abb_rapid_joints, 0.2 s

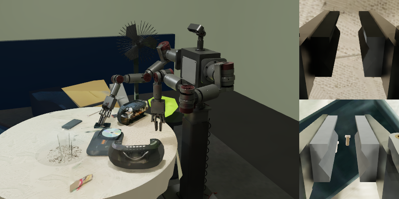R joints 155 -94 -68 -32 -4 62 -26, 656 -130 33, 50 28 -82, 51 -86 2, 14. L joints 3 59 -8 -97 -93 88 43, 354 245 109, -7 -8 -99, -82 58 1, 15. Camera 930 1682 870, -32 -88 -34, -94 34 0
T_ROB_R: MoveAbsJ [155.2,-93.9,-67.7,-31.9,-3.7,62.0,-25.9], vmax, fine, tool0;
T_ROB_R: g_MoveTo 14.0;
T_ROB_L: MoveAbsJ [3.4,59.1,-8.1,-97.3,-92.9,88.4,43.1], vmax, fine, tool0;
T_ROB_L: g_MoveTo 14.9;

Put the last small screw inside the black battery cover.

T_ROB_R: MoveAbsJ [155.4,-94.3,-67.9,-36.6,-3.9,66.5,-25.7], vmax, fine, tool0;
T_ROB_R: g_MoveTo 15.2;
T_ROB_L: g_MoveTo 15.5;
